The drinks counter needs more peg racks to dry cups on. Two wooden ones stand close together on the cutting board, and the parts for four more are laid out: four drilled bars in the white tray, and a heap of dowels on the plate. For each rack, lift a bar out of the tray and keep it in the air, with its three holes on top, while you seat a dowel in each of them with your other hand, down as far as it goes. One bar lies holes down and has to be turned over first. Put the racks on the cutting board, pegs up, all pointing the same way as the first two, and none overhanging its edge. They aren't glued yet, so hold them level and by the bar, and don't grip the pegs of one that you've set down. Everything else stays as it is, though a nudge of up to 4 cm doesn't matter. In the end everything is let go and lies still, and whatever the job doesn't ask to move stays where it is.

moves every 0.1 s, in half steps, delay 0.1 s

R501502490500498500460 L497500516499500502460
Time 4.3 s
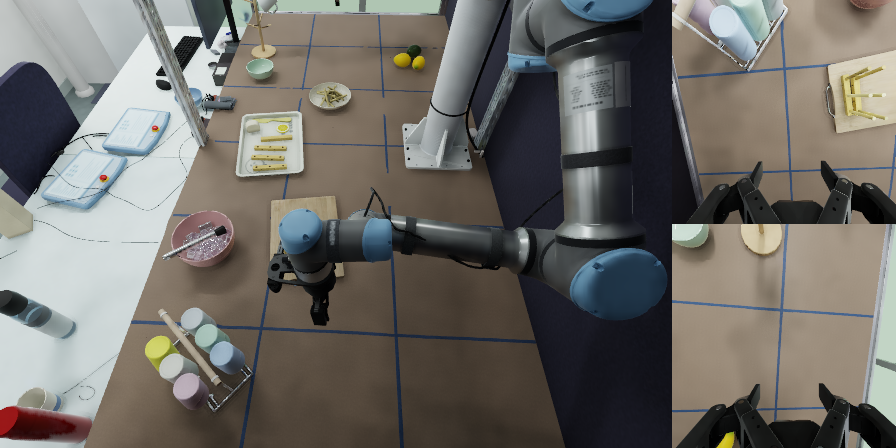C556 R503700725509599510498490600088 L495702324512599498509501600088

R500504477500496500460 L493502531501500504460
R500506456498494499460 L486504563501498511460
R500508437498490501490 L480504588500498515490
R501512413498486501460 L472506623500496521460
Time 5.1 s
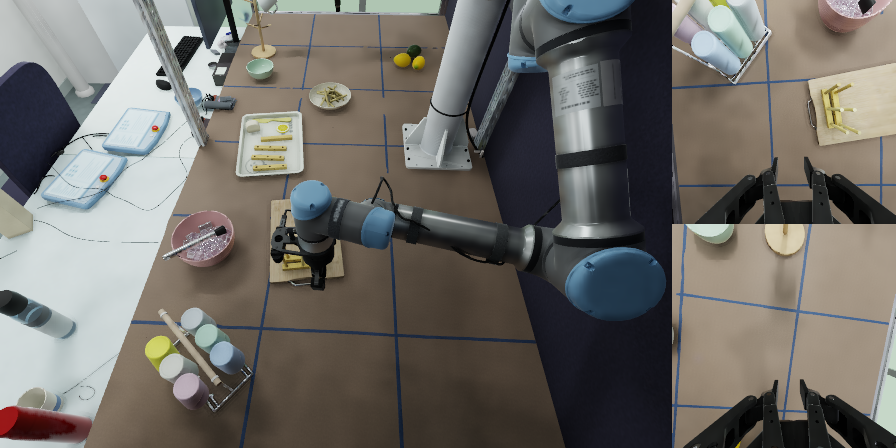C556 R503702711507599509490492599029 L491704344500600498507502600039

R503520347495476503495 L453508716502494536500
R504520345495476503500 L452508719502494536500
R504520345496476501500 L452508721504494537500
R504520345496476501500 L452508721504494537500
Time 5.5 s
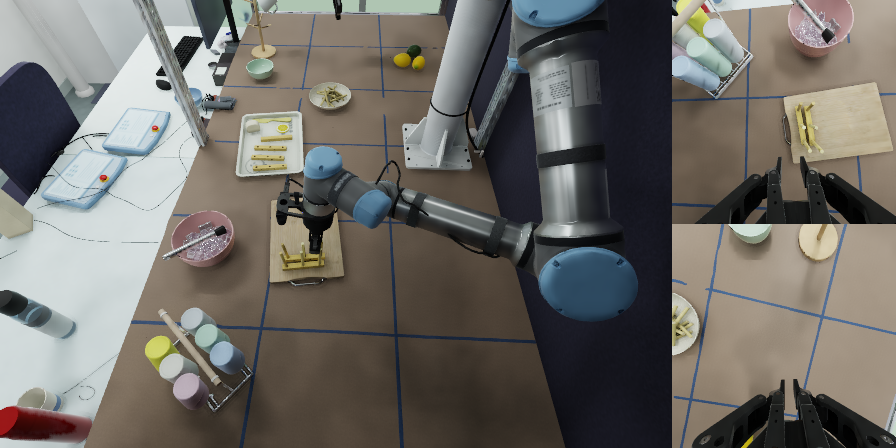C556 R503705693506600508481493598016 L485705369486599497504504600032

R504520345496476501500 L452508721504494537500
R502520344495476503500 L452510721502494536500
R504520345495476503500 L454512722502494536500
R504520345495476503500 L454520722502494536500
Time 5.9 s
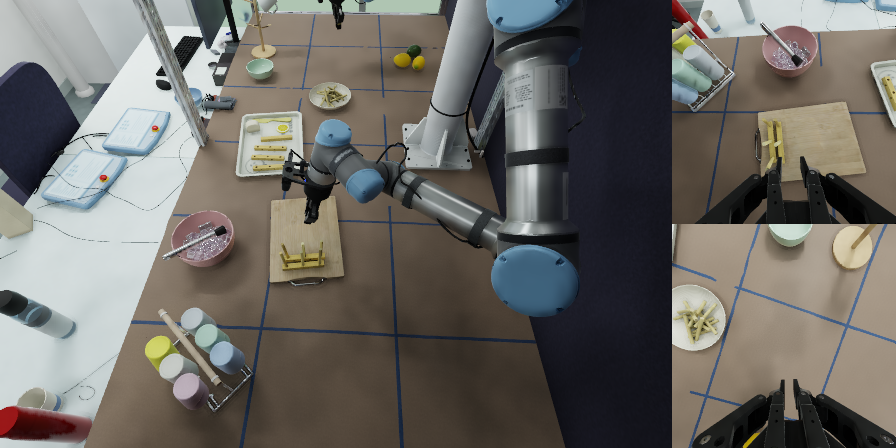C556 R504707675505600507471495596016 L479706395472596497501503600032

R504522345495476503500 L455528718502494536500
R504524345495476503500 L455540716502494536500
R502528344495476503500 L456552712503494534500
R503534347495476503500 L456566708501494534500
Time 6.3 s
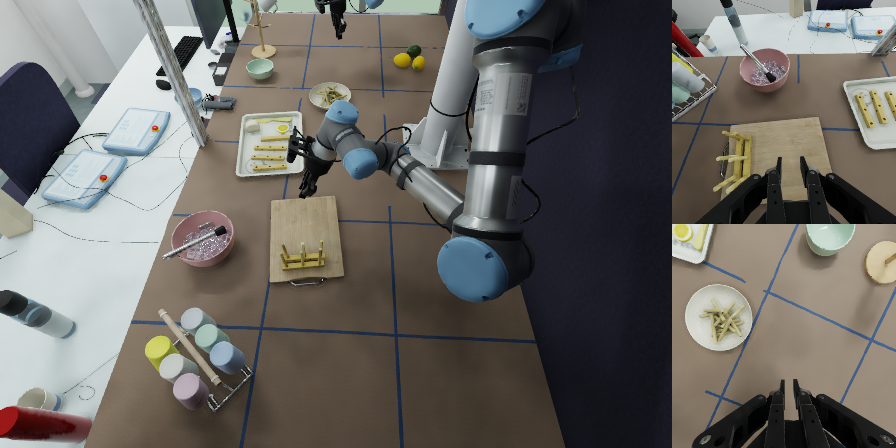C556 R504710656503600505462496592016 L473710422458591497498503600032

R503540347495478503500 L457574704501496534500
R502548351495478503500 L457582702501496534500
R504556353495478503500 L460586701501496532500
R504566357495478503500 L460588701501494532500
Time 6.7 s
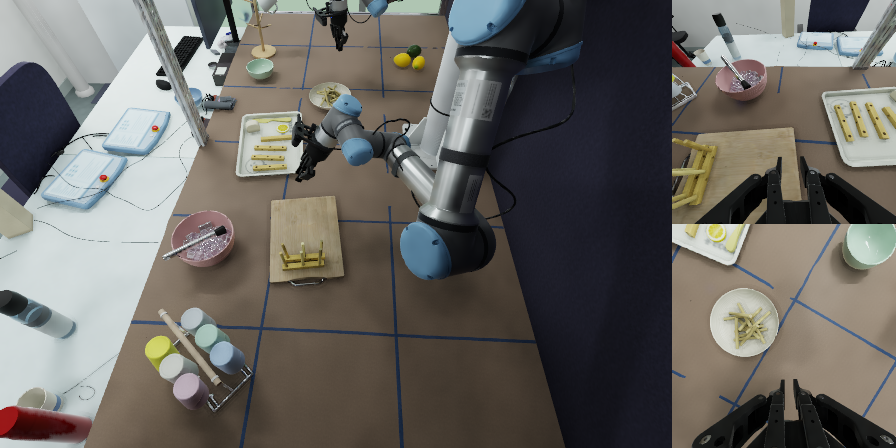C556 R504715638502600503453498588016 L467718446446584496496502600032

R503572361495478503500 L460588701501494532500
R504572372496480501500 L462582687502494530500
R503570384496482501500 L466576673502496528500
R502560402496486501500 L471564648501496523500
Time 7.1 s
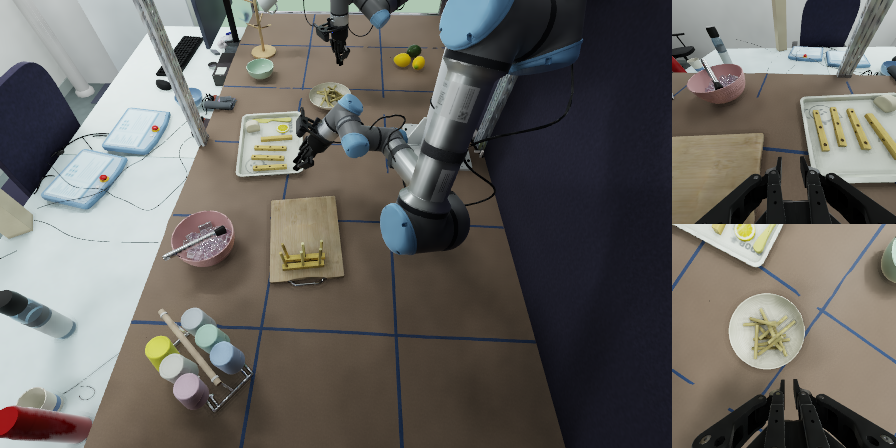C556 R505723622501600502445499584016 L462729469435576494493501600032

R501552417498488501500 L476554624500498521500
R502538438498492501500 L483540593500498515500
R501528454499494502500 L487528567501498511500
R500516471 L492518541500498506500
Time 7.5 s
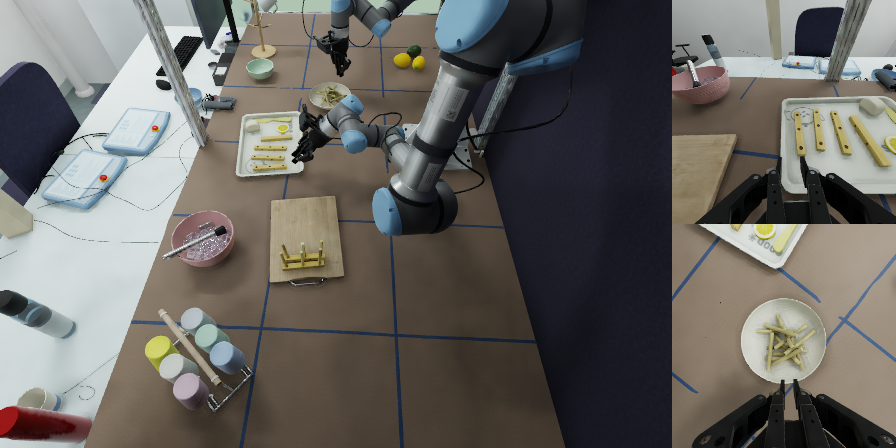C556 R505730611500600500441500581016 L459736485429570494492501600032

R499510483 L495510526
R498504491 L498506514
R499502496 L500502508
L501502504
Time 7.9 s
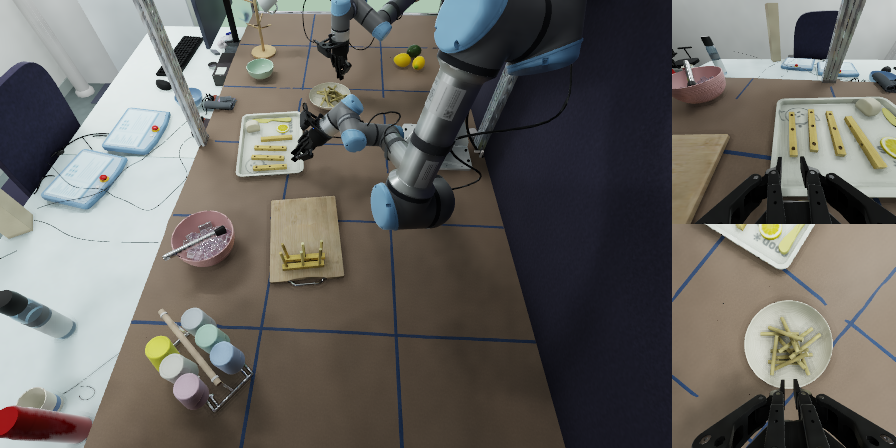C556 R505731609500600500440500580016 L458738488428569493491500600032

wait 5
R500500500500492500500 L487510500
R500502500502486499500 L477522501500502500500
R501502498506472500500 L455542504
R502504499508460500500 L439556503499504502500
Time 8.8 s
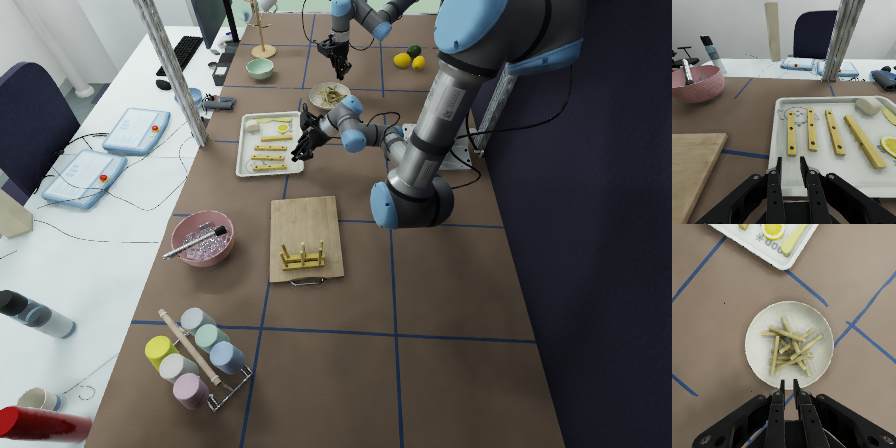C556 R505731609500600501438499578016 L458739489427569493491500600032

R503506497512446501500 L435558502
R503506497514432502500 L437554500
R504506495518420503500 L449544497
R504506495520412502500 L457536498
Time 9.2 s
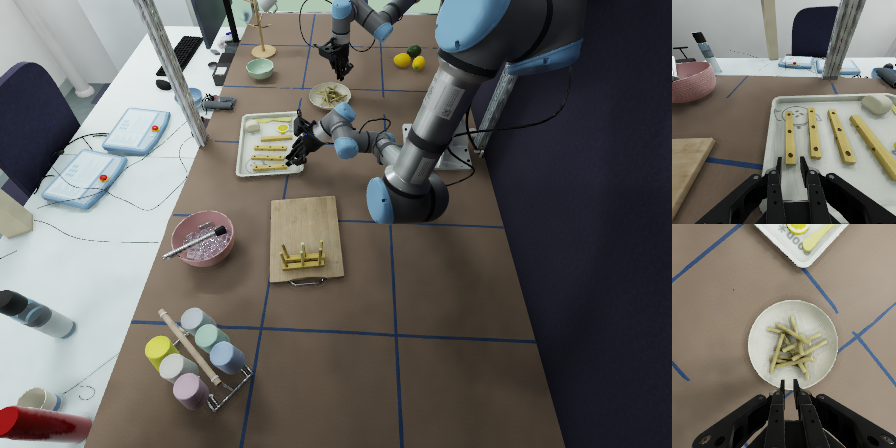C556 R505732608499600505423496564016 L451746490427568494493500600032

R504506495520408502500 L466528496
R504506495522406502500 L470522497
R504506493522404502500 L476516497
R504506493522404502500 L480512496
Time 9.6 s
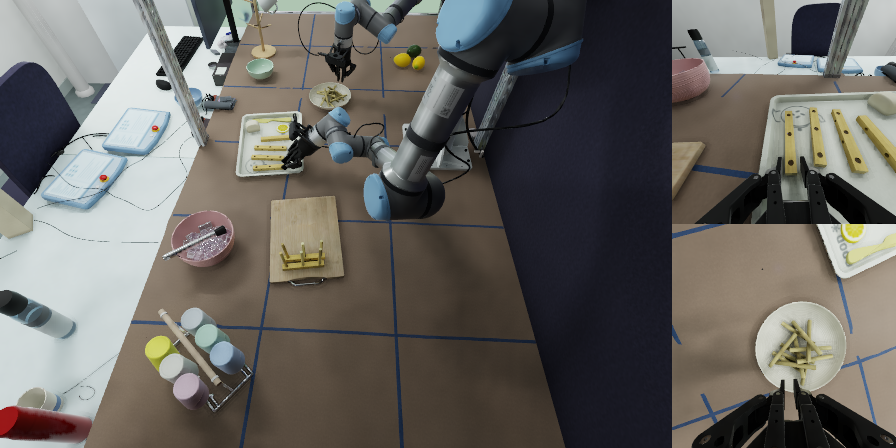C556 R506733608494599512405491531016 L446750489427568494493501600032

R502506492522402502500 L484508497
R502506492522402502500 L488504497
R502506492522402502500 L492502498
R504506495522404502500 L494500498
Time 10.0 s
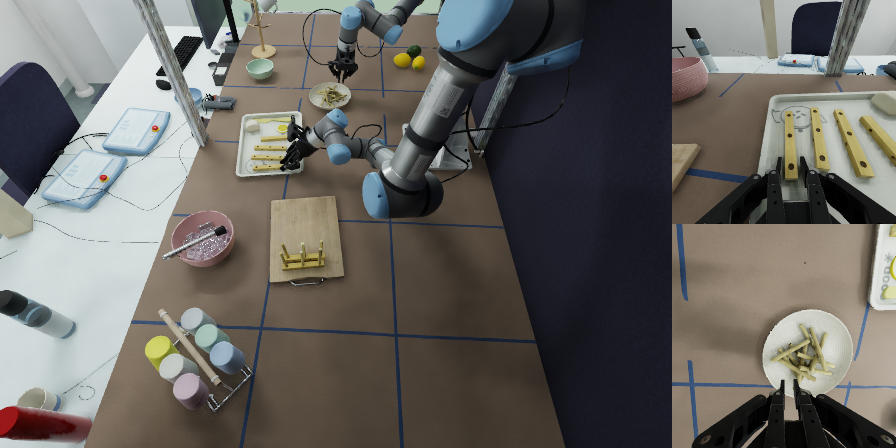C556 R506734607487598518401489489016 L445752489427568494493501600032

R504506495522404502500 L496498499
R504506495520404504500 L496498499
R504506495520402504500 L496498499
R502506492522402504500
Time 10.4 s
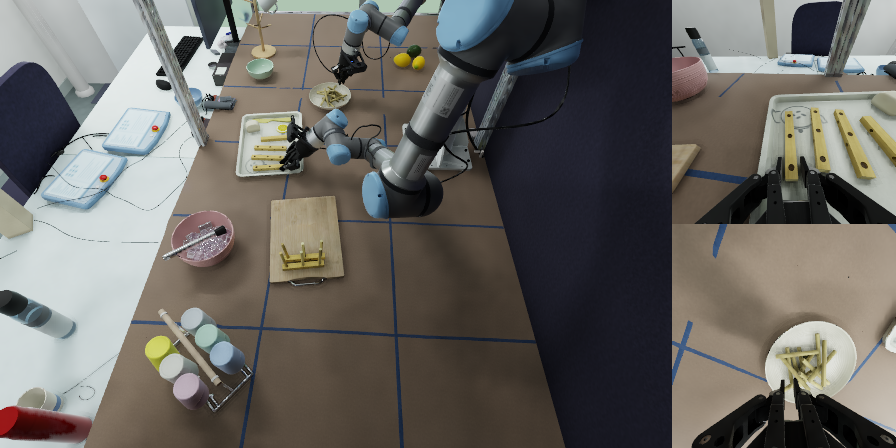C556 R506735606478596519414490450016 L445752489427568494493501600032

R502506492522406502500
R502506492520410502500
R502512494518420501500
R499516498516428503500
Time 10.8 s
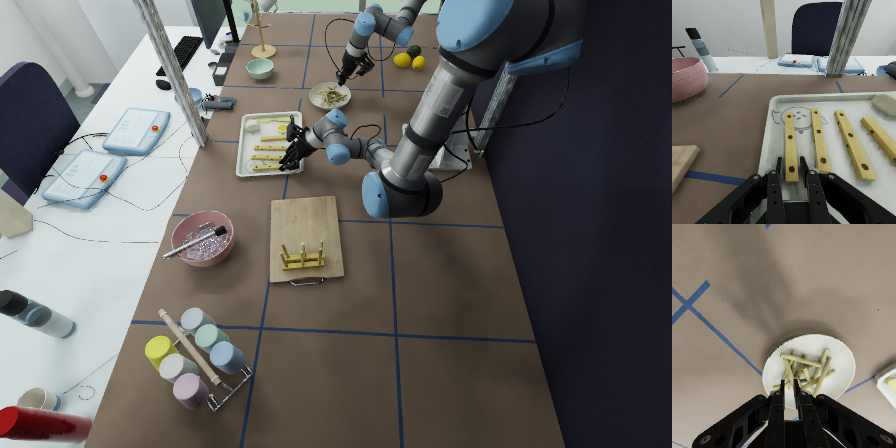C556 R506736605470594517440495420016 L444751489427568494493500600032

R494528500512448501500
R488540505508464502500
R486542506506480502500
R485542508502490501500
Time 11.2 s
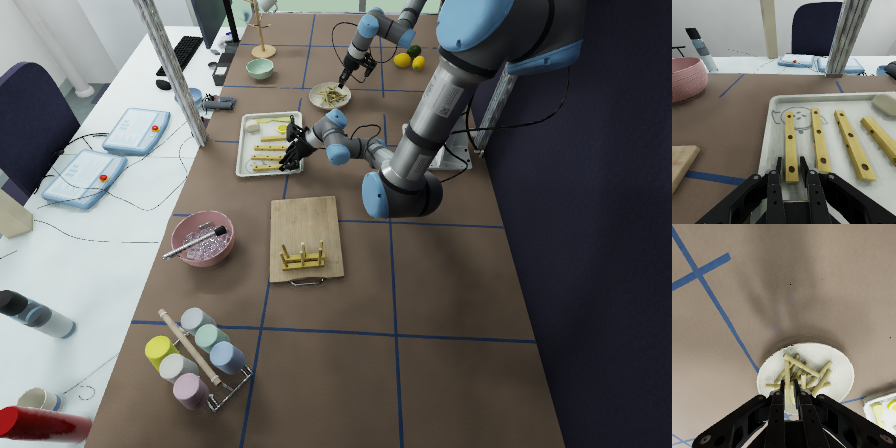C556 R506739605465593514461499408016 L444751489427568494493500600032

R487538509
R488534507
R488530505
R488526505
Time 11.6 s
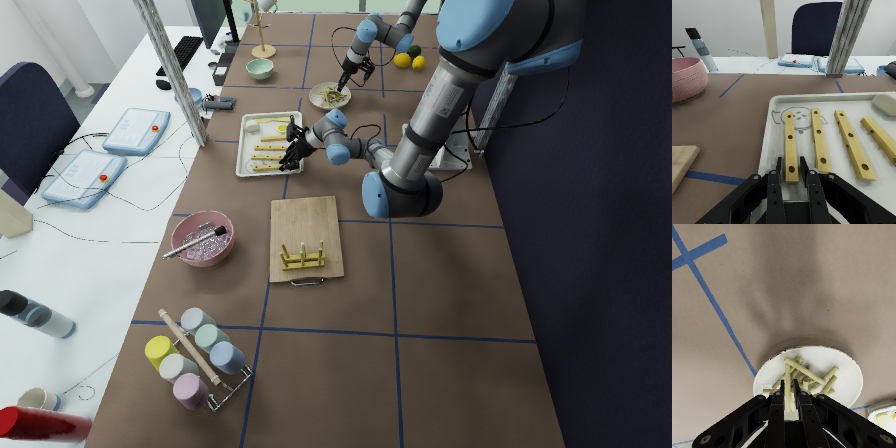C556 R504744605465593513464500407016 L444751489427568494493500600032

R490522505
R491518504
R493512504
R495508503
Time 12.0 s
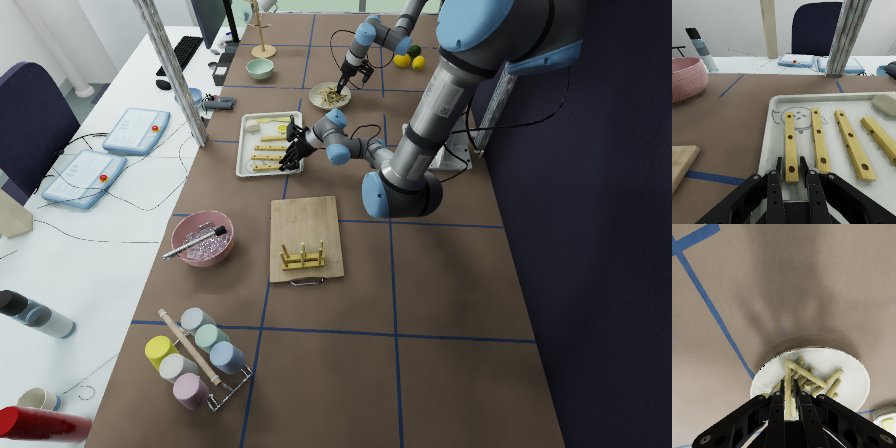C556 R503747606465593513464500407016 L444751489427568494493500600032

R497504503
hold
hold
hold
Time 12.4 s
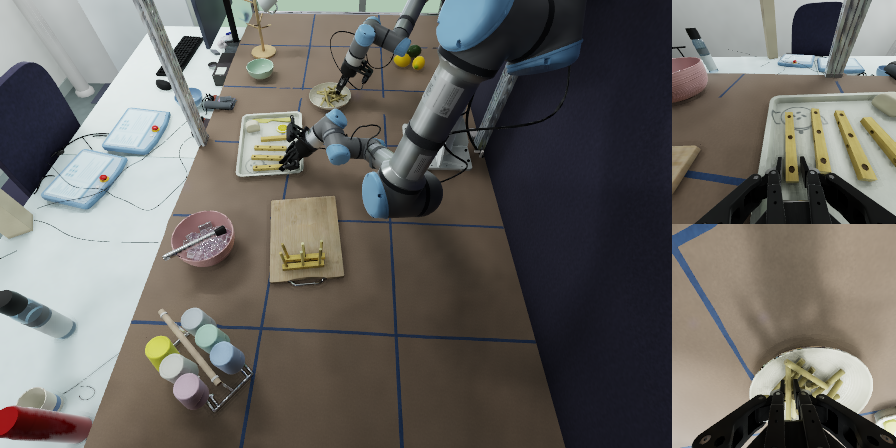C556 R503748606465593513464500407016 L444751489427568494493500600031

hold
R499504502
R497510503
R497510503
R497508503
R498504501
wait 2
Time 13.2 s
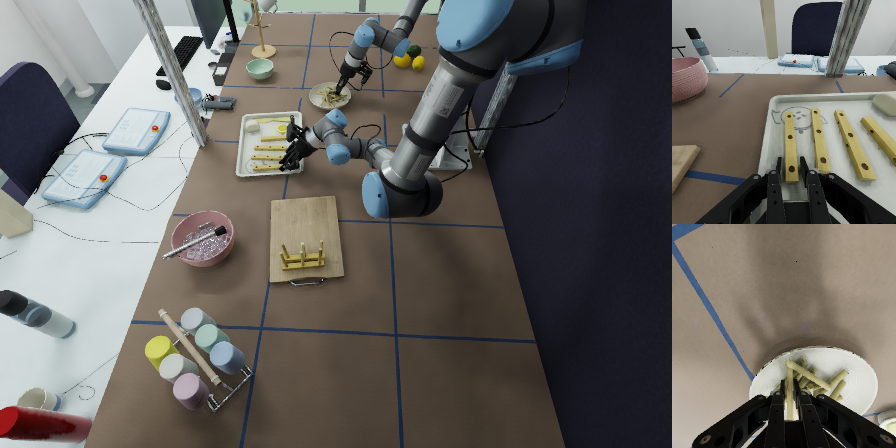C556 R502749607465593513464500407016 L444751489427568494493501600031

hold
hold
R502500499502500501484 L500500500500500500468
R502500499502500501484 L498500499500500500468
R502500499502500501484 L498500499500500500468
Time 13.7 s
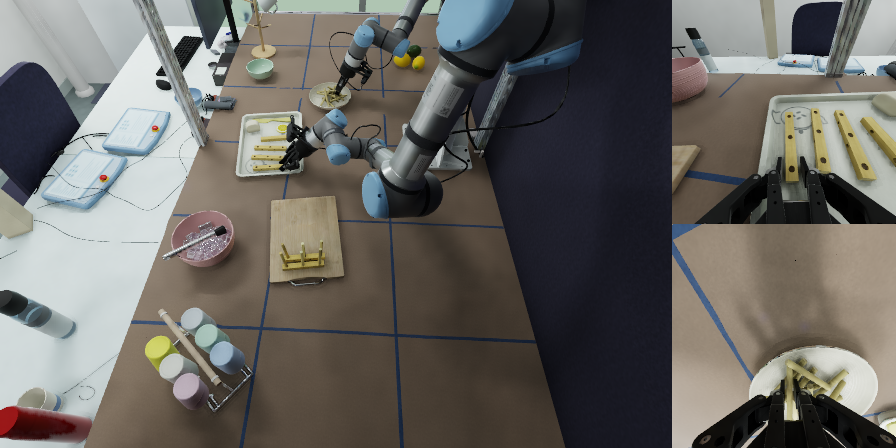C556 R502749607465593514464500407016 L444751489427568494493501600031

hold
R502500499500500500492 L498500499500500500477
R502500499500500500492 L498500499500500500482
R500498500500500500492 L498498499500500500482
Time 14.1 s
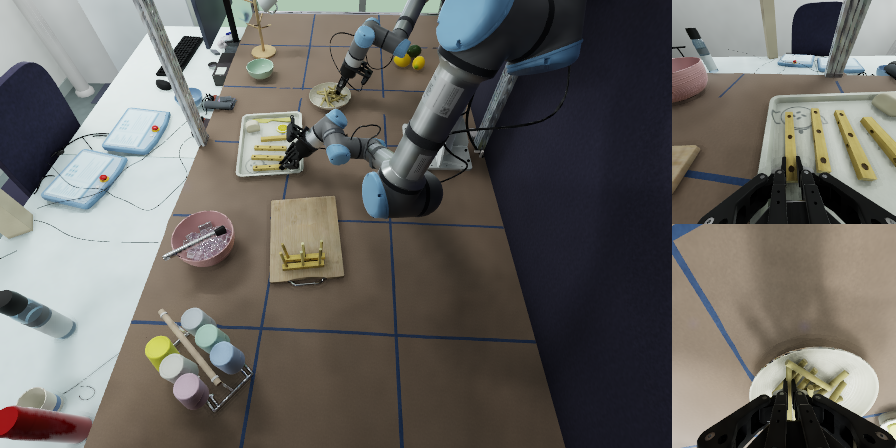C556 R502749607464592514464500407008 L444751489427568494493501600018

R500496500 L500496500500500500482
R500486500 L500488500
R499476502 L500480500
R499450502 L500458500
R499428504 L499442498
R492398493489508495492 L508416507500506500490
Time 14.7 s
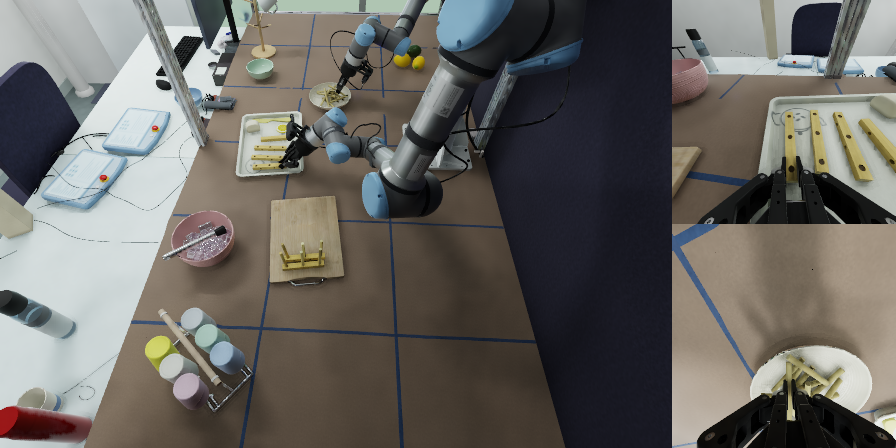C556 R503746606464592514464500407008 L444749489427568495493500600018

R486376483479514492492 L516396517500512500490
R476372468461526484492 L537380544500532500490
R469376456447538480492 L557368569500548500490
R464386446436544477492 L577362593500566500490
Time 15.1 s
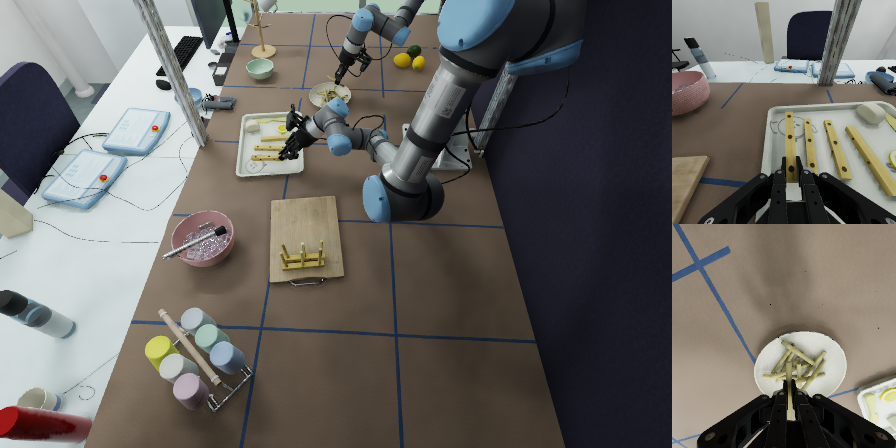C556 R501733604468594509459494409008 L446738492427568499499500600018

R458396436430550475492 L594358613500578500490
R457402433426550474492 L607358627500586500490
R455406433425552472492 L615360634502590501490
R455408435425552472492 L614364631502590501490
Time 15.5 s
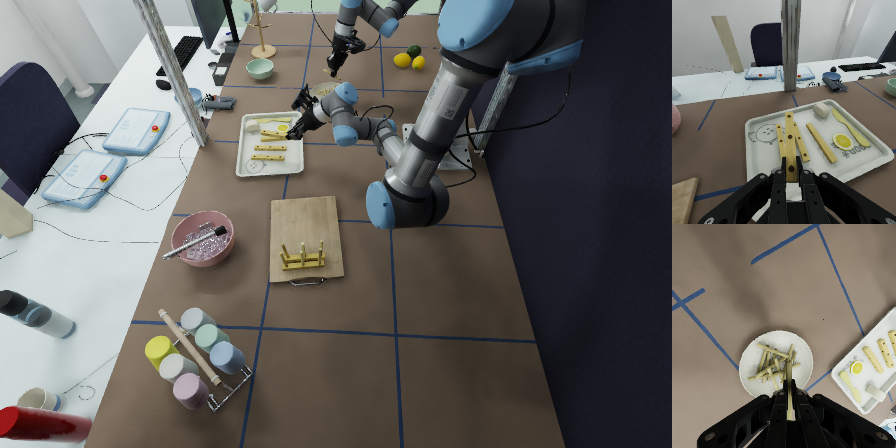C556 R497720597477596487440475424008 L456721504430569520528500596018

R455408435425552472492 L610368628502588501490
R455408435425552472492 L600380615502580501490
R454408436425552472492 L587390603501572502490
R454408436425552472492 L573406586501560502490
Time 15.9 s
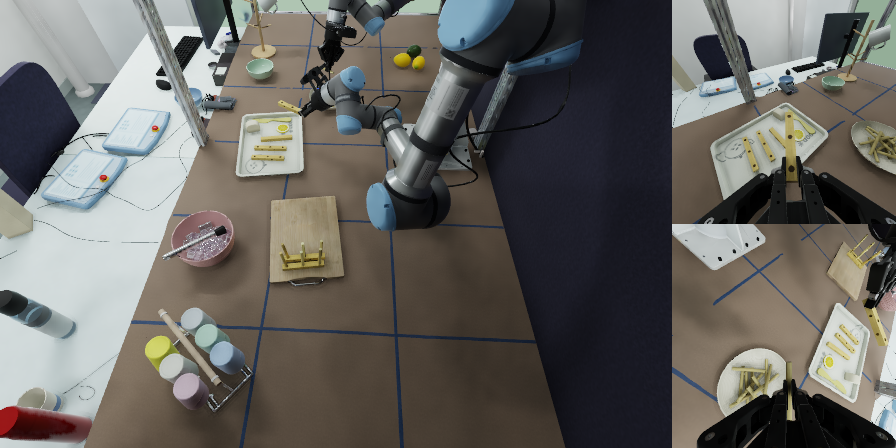C556 R491709588482590461422463450008 L469707520442569544561500579018

R454408436425552472492 L562422572499550502490
R453408438425552470492 L545440553500536500490
R453408438425552470492 L533456537500526500490
R453408438424550469492 L520472523500516500490
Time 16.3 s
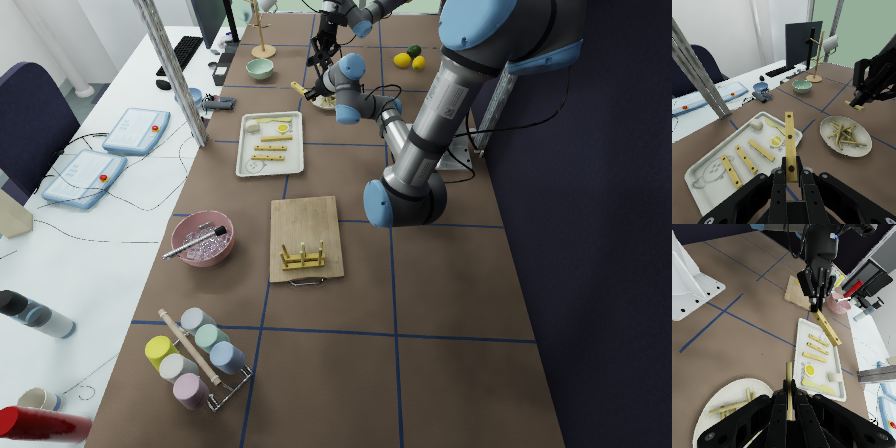C556 R486698580480576439410461481008 L477697529453568556577500564018

R453408438423550471492 L511482512500508500490
R452408438423552471492 L507490506
R452406438423552471492 L503494503
R451410432423552471492 L501496502
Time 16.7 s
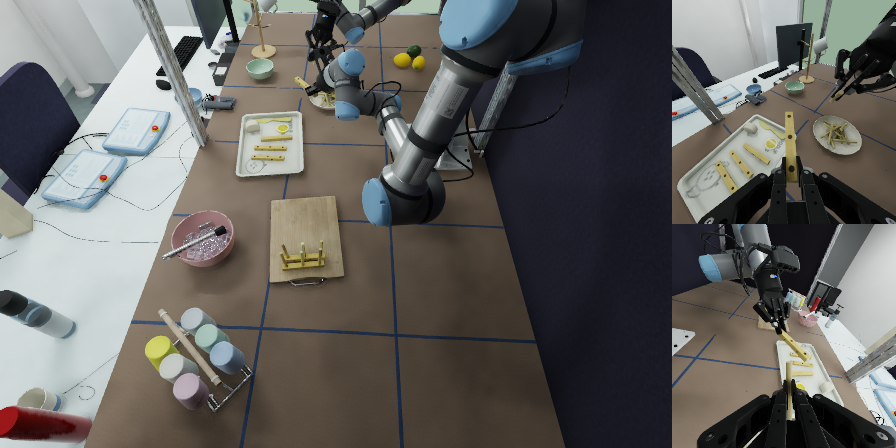C556 R480687572473557422405471512008 L478695531456569558580500560018

R448412428423552471492 L501496502
R442436414435544475492 L502496501
R437460402445536480492
R441488403462524487492
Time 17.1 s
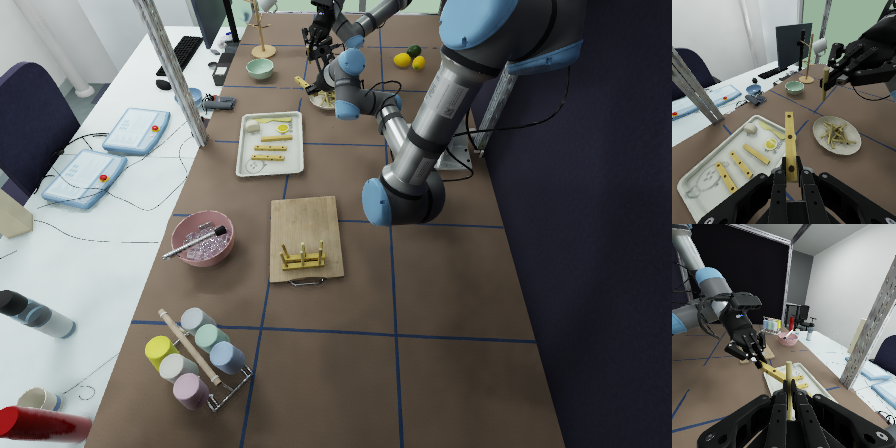C556 R473677563461535415408490539008 L479694531456569558580500560018

R446508407478516491492
R460516430487508496492
R472516448494504498492
R482512468
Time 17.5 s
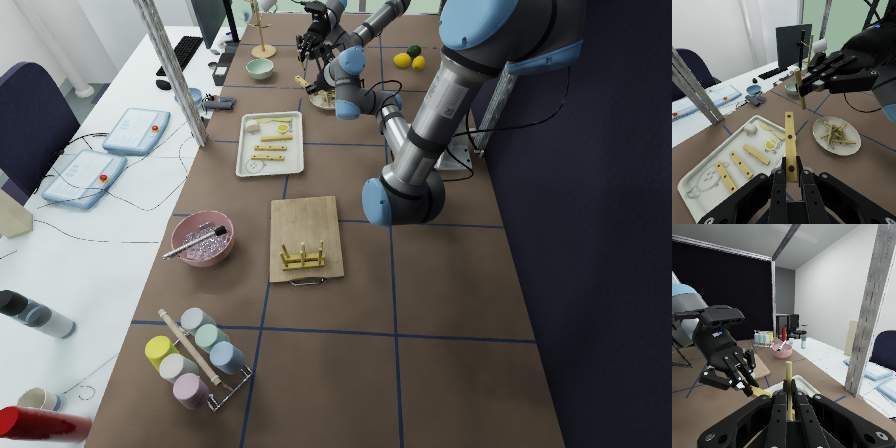C556 R467676552455527415412499547008 L479694531456568558580500560018

R489508482
R494506492
R497504497
hold
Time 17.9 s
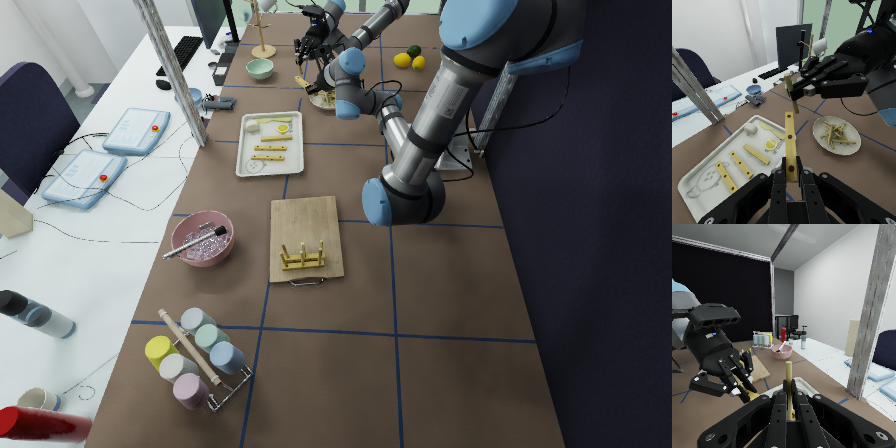C556 R465677549455526415412500547008 L479694531456568558580500560018

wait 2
R494504498
R491506495
R486508492499500498492
R482508489
R482508491
